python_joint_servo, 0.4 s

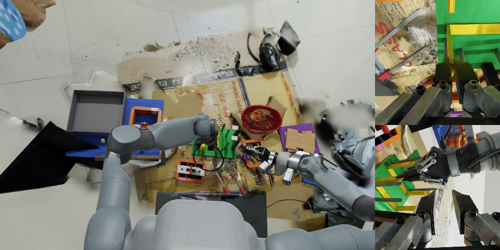R joints -5 19 -80 87 -41 32 32, 401 -208 288, 34 85 -40, 29 31 90, 20. L joints 0 -82 76 -61 144 -35 -34, 442 -112 124, -5 -31 -95, 100 -4 -4, 5. Camera 71 31 1518, 33 1 -95, 6 -100 1
right.servo_j([-0.079, 0.328, -1.394, 1.513, -0.724, 0.559, 0.565])
right.gripper.move(0.020)
left.servo_j([0.001, -1.434, 1.318, -1.057, 2.506, -0.606, -0.594])
left.gripper.move(0.005)

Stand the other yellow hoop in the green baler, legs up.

right.gripper.move(0.021)
left.servo_j([0.006, -1.466, 1.329, -1.070, 2.517, -0.678, -0.546])
left.gripper.move(0.000)
